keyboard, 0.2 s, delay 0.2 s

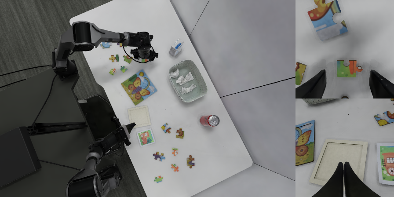R -73 961 -24, 68 55 47, 42 23 -88, 0. L -12 998 343, 1 100 0, 99 -1 -14, 57. Camera 1032, 1 99 12, 100 -1 0

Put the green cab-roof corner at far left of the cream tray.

R> d1 f6
